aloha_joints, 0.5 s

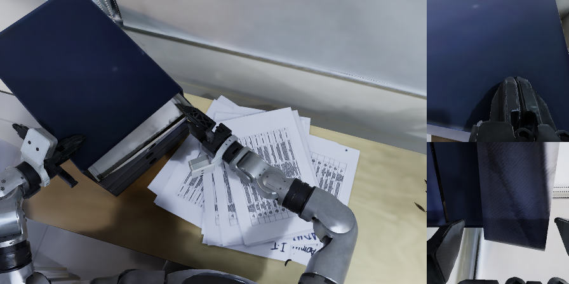R joints -81 -29 75 5 -10 10 -10, 347 136 229, 48 88 -1, 0 0 100, 81. L joints 46 82 76 3 -66 36 -58, 243 328 267, 80 -41 -44, -46 -88 -3, 0. Camera 73 23 957, 30 7 -95, 21 -98 0
[0.802, 1.427, 1.331, 0.050, -1.148, 0.636, -1.006, 0.00, -1.417, -0.509, 1.307, 0.085, -0.171, 0.171, -0.167, 1.00]

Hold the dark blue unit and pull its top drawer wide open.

[0.814, 1.435, 1.309, 0.051, -1.152, 0.640, -1.005, 0.00, -1.428, -0.467, 1.312, 0.141, -0.165, 0.149, -0.161, 1.00]
